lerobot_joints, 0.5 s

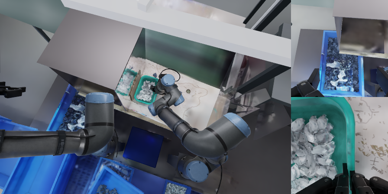R joints -44 -111 -114 -37 96 52, 466 34 55, 2 19 -98, -11 -98 -19, 3. L joints 17 -75 -63 -141 63 109, 170 612 606, 47 1 -88, -1 -100 -2, 87. Camera 67 20 1260, 28 7 -96, 24 -97 0
{"right_j1.pos": -44.2, "right_j2.pos": -110.7, "right_j3.pos": -113.8, "right_j4.pos": -36.8, "right_j5.pos": 96.4, "right_j6.pos": 52.4, "right_grip.pos": 4, "left_j1.pos": 17.3, "left_j2.pos": -74.6, "left_j3.pos": -62.6, "left_j4.pos": -140.9, "left_j5.pos": 62.9, "left_j6.pos": 109.1, "left_grip.pos": 99}

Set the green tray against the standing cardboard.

{"right_j1.pos": -43.5, "right_j2.pos": -112.5, "right_j3.pos": -113.4, "right_j4.pos": -35.2, "right_j5.pos": 96.4, "right_j6.pos": 53.0, "right_grip.pos": 0, "left_j1.pos": 17.3, "left_j2.pos": -74.6, "left_j3.pos": -62.6, "left_j4.pos": -140.9, "left_j5.pos": 62.9, "left_j6.pos": 109.1, "left_grip.pos": 100}
